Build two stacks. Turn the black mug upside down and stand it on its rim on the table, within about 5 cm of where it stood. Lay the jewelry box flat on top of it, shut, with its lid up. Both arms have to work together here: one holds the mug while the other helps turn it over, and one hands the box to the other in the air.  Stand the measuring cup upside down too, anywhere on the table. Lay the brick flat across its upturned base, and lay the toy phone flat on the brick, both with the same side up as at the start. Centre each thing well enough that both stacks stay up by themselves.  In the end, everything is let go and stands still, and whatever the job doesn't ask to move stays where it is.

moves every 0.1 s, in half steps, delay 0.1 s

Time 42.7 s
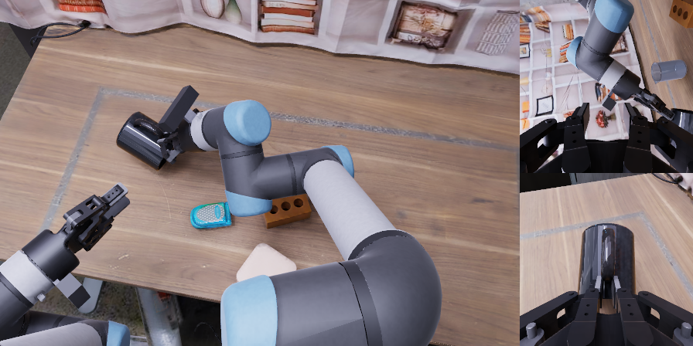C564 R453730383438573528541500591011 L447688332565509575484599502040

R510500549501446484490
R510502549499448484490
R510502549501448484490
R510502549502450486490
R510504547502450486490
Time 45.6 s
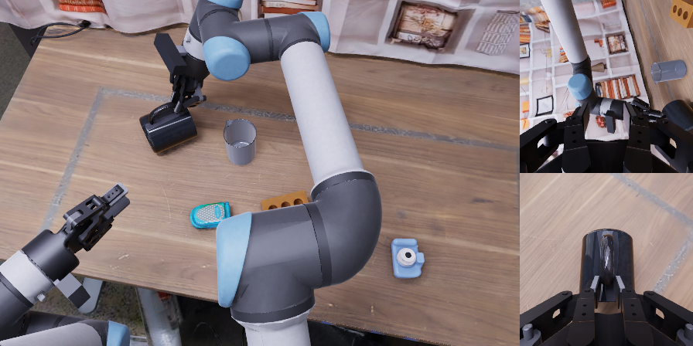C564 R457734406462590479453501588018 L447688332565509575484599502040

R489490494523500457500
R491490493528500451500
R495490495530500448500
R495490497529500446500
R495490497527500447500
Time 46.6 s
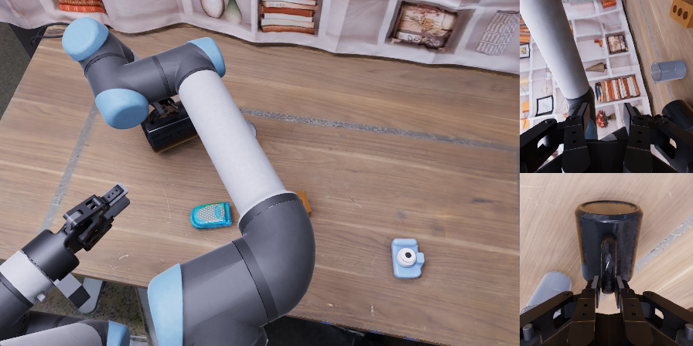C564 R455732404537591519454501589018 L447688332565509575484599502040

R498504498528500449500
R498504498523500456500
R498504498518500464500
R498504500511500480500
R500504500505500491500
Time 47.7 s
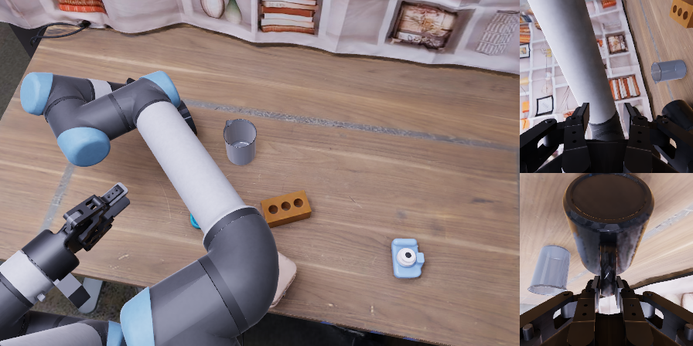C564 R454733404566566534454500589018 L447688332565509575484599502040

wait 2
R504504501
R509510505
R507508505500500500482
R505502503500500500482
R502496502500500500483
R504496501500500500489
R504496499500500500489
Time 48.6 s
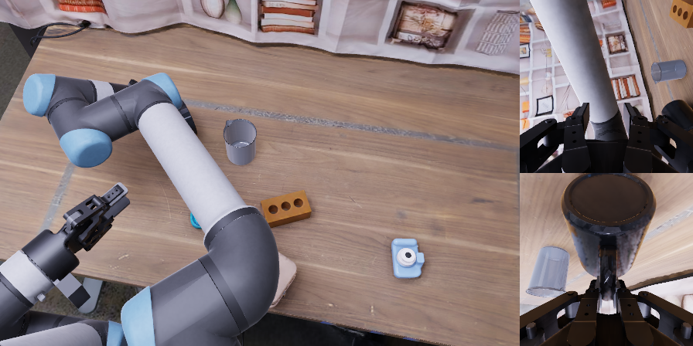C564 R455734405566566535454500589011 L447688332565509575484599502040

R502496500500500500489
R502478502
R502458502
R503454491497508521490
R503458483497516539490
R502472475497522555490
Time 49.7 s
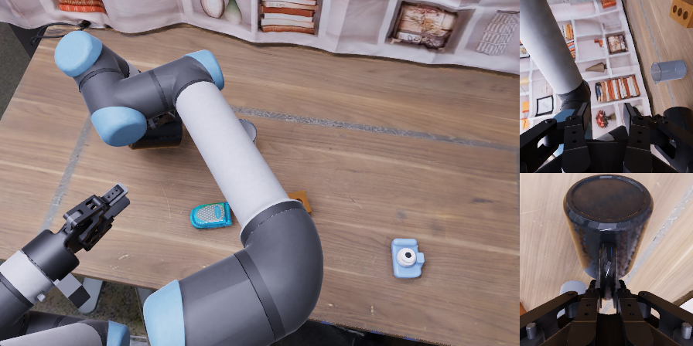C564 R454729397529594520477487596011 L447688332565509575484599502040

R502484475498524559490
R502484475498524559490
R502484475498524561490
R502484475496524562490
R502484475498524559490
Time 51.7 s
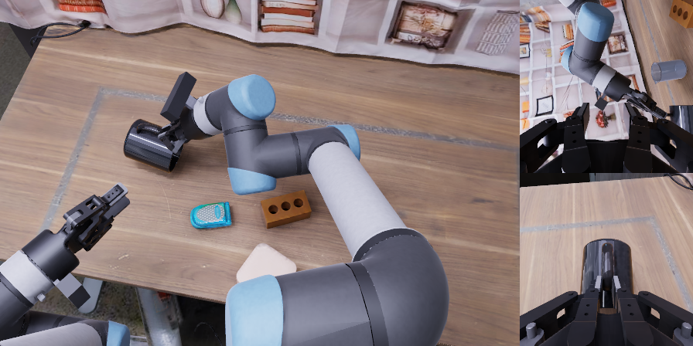C564 R454726383437575520531501595011 L447688332565509575484599502040

hold
L490514524488502500475
L478528548476504502475
L464546583458508503476
L456556599452510504490
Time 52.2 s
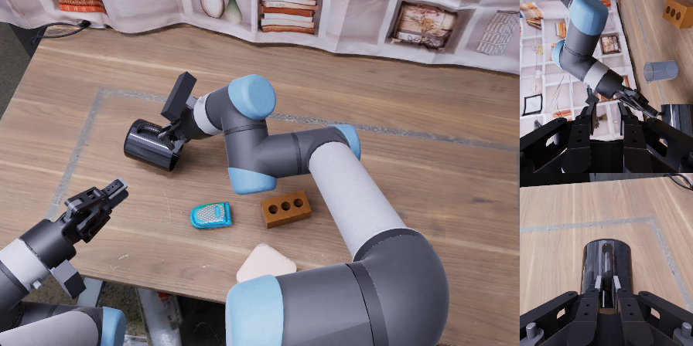C564 R454726383436575520531501595011 L444692338566517573483598492020

L452560610446512505500
L452560610446512505500
L452558608446512505500
L452560608448510503500
L453562605448510503500
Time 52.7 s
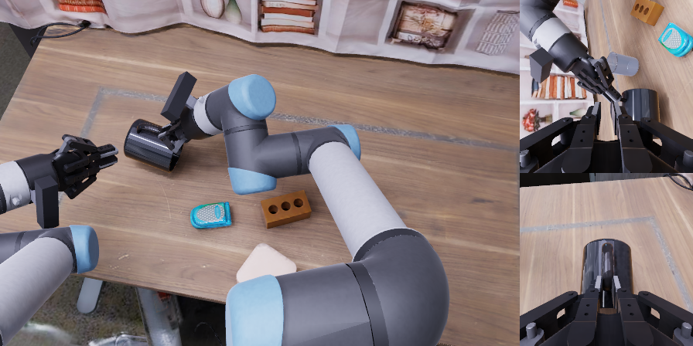C564 R454726383436574520531501595011 L434706362571547553478586454015

L455564605446512503500
L460566596443516500500
L463568590440516496500
L470570574439518490500
L475572567439518488500
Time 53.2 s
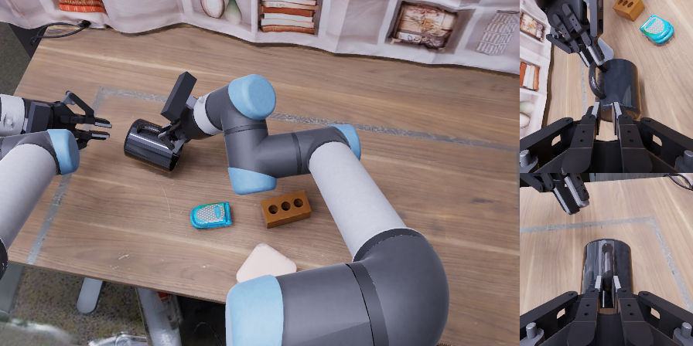C564 R454726383436574520531501595011 L424721384575563519471557423015

R495482497500508500490 L482574552440520484500
R489466494500518500490 L487574543438520482500
R486456490500522500490 L491574532439520478500
R484458491500522500490 L493572530439520478500
R489474494500512500490 L513574518448518479500
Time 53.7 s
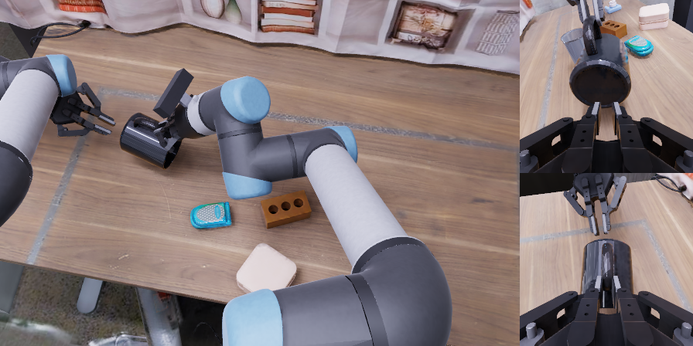C564 R453720382439574527541501591011 L421738394583551477463519409015

R493490495500506500490 L530574507452518482500
R497502496 L551558489472510489500
R497502496 L557540480487504496500
L553522477
L540514483
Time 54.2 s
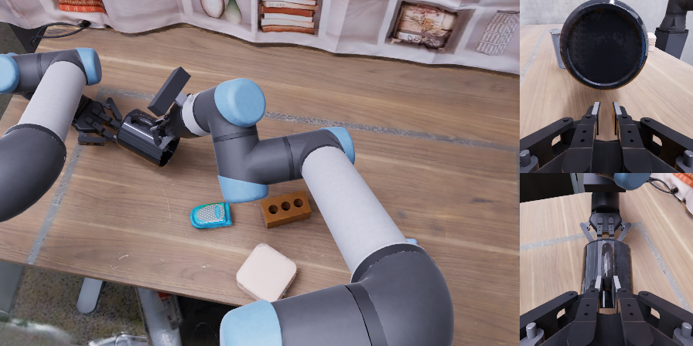C564 R452718382440574530544500590011 L429751393584534458456499410015

L521506492
L511500496
L504496501
L504496499
L502496502
L502496502
hold
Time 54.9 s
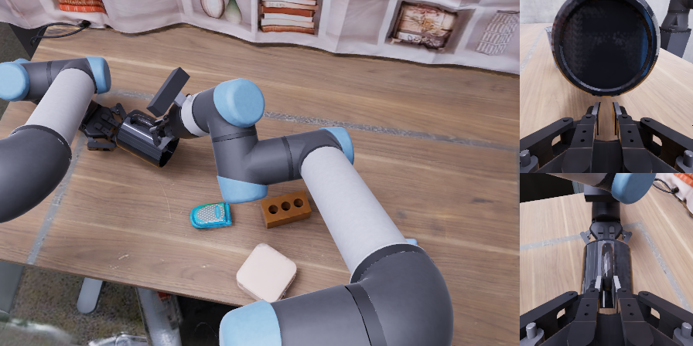C564 R452718382440574529544500590011 L432752391584534458456499410015

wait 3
L502494500
L502488500
R502502500 L496482501
L489482504
R506506499 L483482507
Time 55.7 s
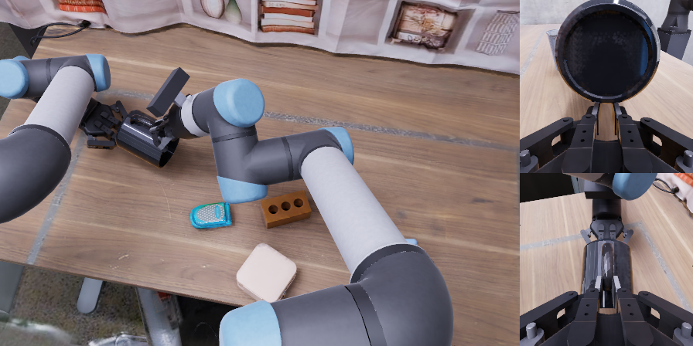C564 R452718382440574529544501590011 L432750391584534458456500410015

R508506499 L481482509
R511512496 L479482510
R511516496 L477480510
R515522493 L477482510
R515528495 L477486510
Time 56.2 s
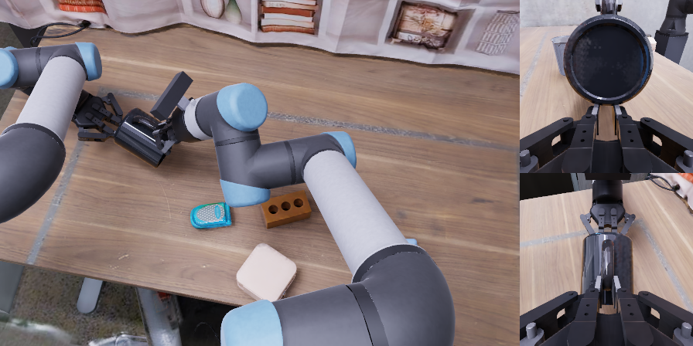C564 R453720381440574529544500590011 L429745393584534458456500410015

R515538495 L479490510
R513542496 L479492508
R511550496 L481494507
R512554498 L483494507
R508560499 L485496507
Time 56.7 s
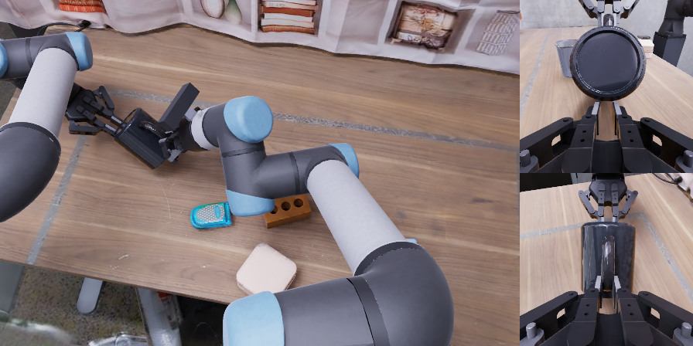C564 R455727380440574530544500590011 L425741395584534458456500410015

R506562499 L487498504
R502564500 L486502502
R500564502 L488504502
R498558502 L490506502
R496554503 L492508501
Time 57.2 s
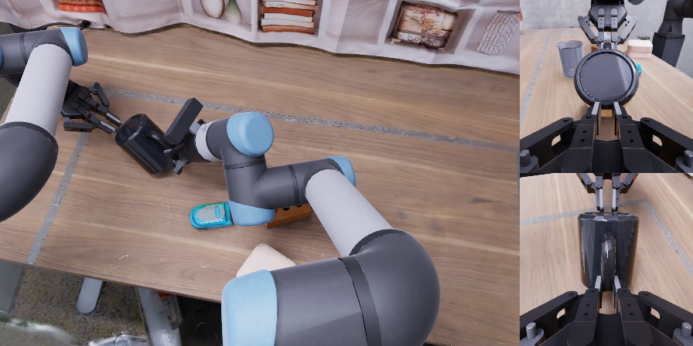C564 R455738380440574530544500590011 L422740396584534458456500410015

R496544501 L494510501
R496538501 L494510501
R496522501 L496508501
R498516500 L496508499
R500510500 L496508499
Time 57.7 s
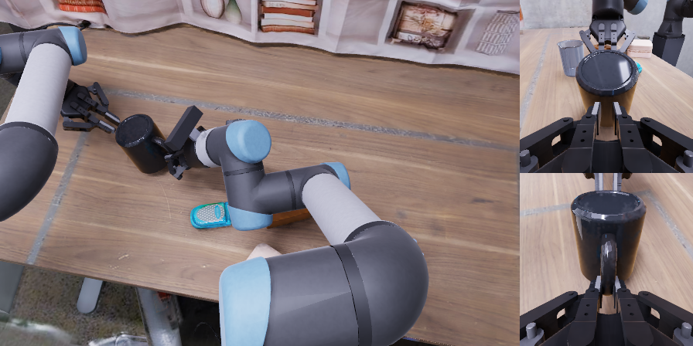C564 R455745380440574530544500590011 L422740397584534458456500410015

R500510500 L496506499
R500510500 L498504498
R500510500
R502506500
hold
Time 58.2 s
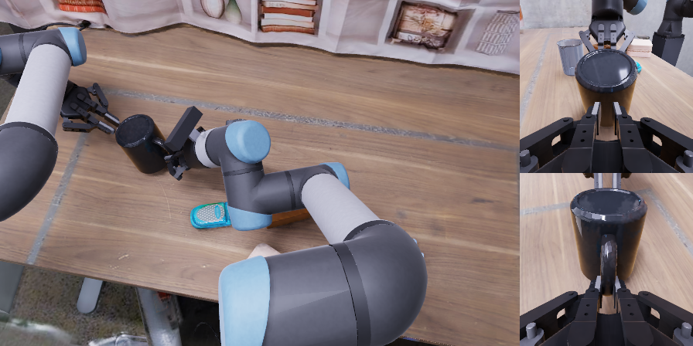C564 R454746380440574530544500590011 L422741397584534458456500410015

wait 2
R506512497
R509524494
R513530492 L481494509
R513530492 L463486519
R513526492 L459450521
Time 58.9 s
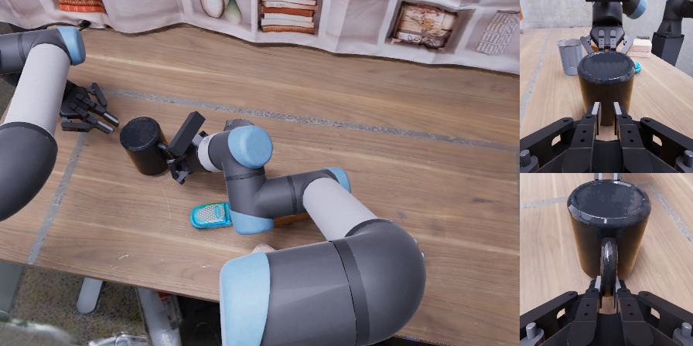C564 R456749379440574530544500590011 L420741398584534458456500410015

R511524494 L470420515
R508514497 L485398509
R504506499 L493396505
R502502500498500500539 L500410502
R502500500498500500539 L500426502
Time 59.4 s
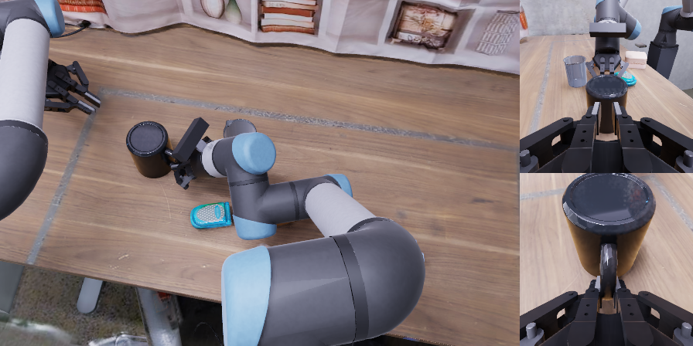C564 R457753378440574529544500590011 L415724400584534458456499410015

R502500500500500500539 L500456502
R502500500500500500528 L500474502
R502498500500500500516 L500488502
L500490502
L500494500
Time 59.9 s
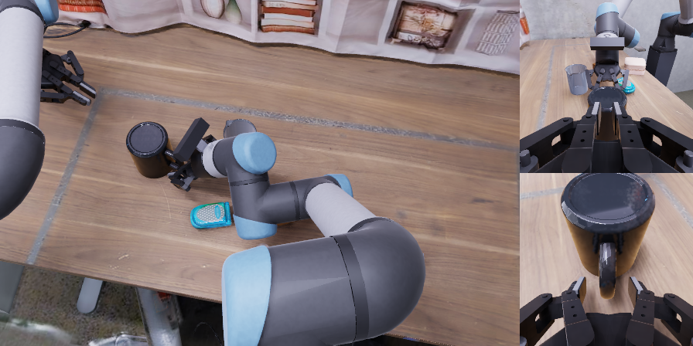C564 R457753378440575529544501590050 L415717400584534458456499410015

hold
hold
hold
hold
R515478493
R532460484
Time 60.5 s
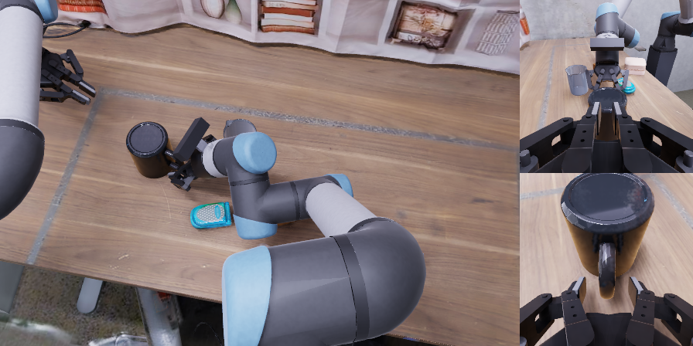C564 R458753378440575529544501590050 L415716400584534458456500410015

R555428476500504498500
R567414474500506498500
R577398487495520495535
R579396499493532493535
R591420513488550488534
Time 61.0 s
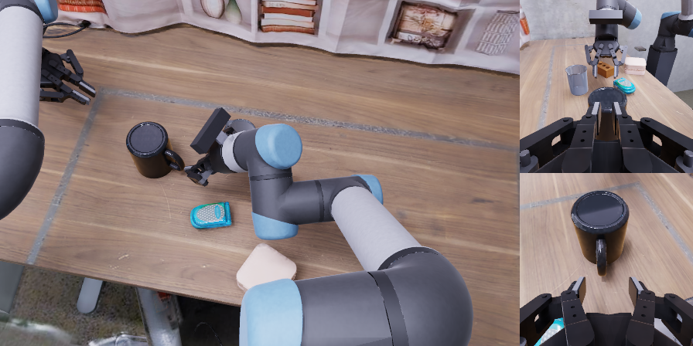C564 R471735374444576532551501586057 L415716400584534458456500410015

R605450519485558486522
R607486522485560486509
R603502521485558486500
R582512514488548490500
R567510511490538491500
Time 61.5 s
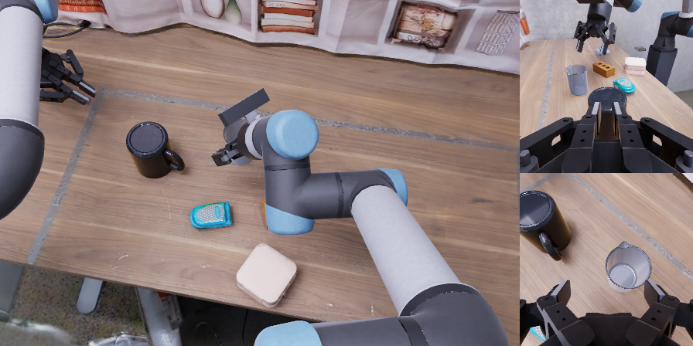C564 R493728379469585543583502556085 L415716400584534458456500410015

R534506506495520495500
R514502502498508498500
hold
hold
hold
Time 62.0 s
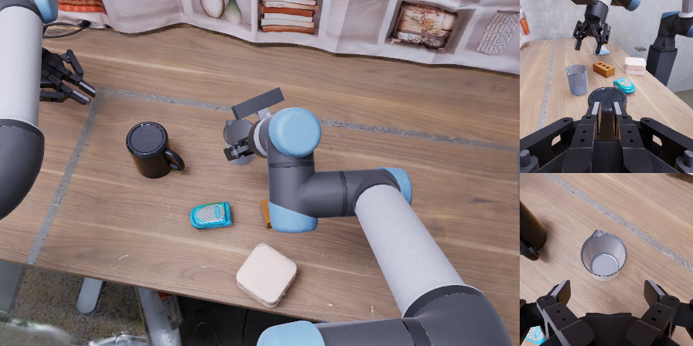C564 R500729380477587544589501545085 L415716400584534458456500410015

hold
R485516517498500498500
R471530533495502497500
R462560549495502497500
R466578548495502497500
R474580539
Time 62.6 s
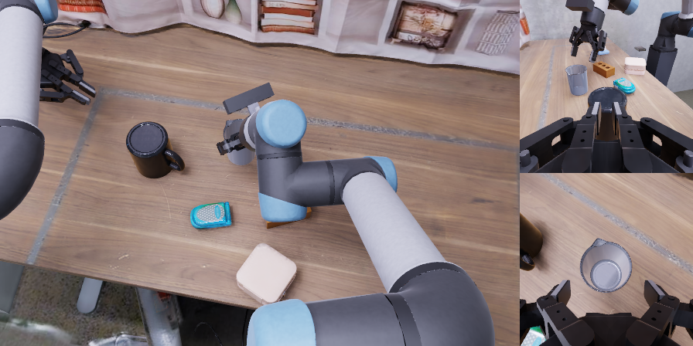C564 R495735386479588542590500544085 L415716400584534458456500410015

R481564530
R487546518
R489540516
R493524509
R495514505
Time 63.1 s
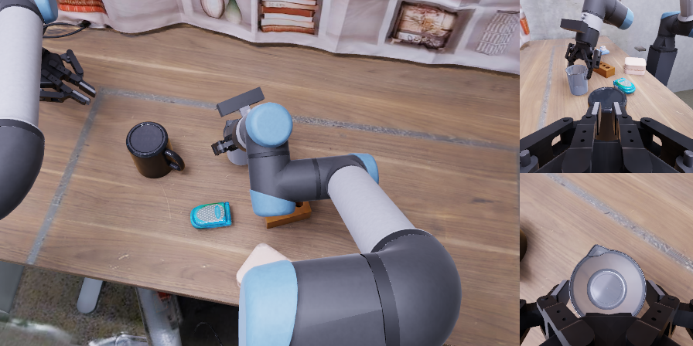C564 R492746392479589541590500544085 L415716400584534458456500410015

R496504501
R496506499
R498506498
R498504498
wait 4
R500500500500500500460
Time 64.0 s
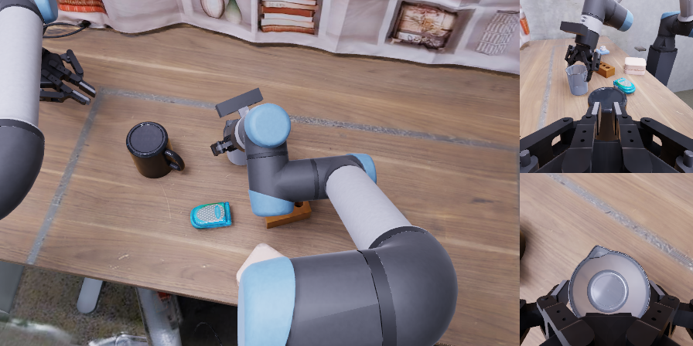C564 R492747392479589541590500544085 L415716400584534458456500410015

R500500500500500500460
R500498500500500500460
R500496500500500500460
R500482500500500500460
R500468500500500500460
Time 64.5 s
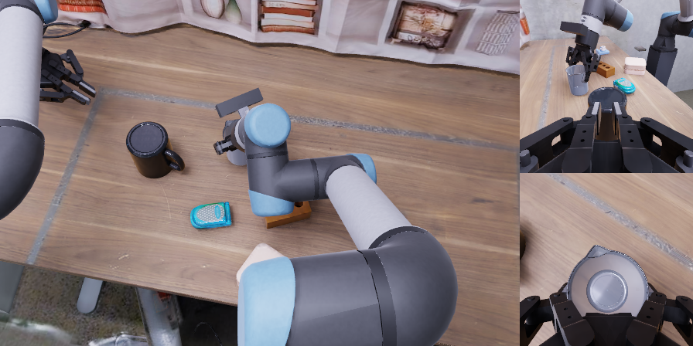C564 R492747392479589541590500544067 L415716400584534458456500410015

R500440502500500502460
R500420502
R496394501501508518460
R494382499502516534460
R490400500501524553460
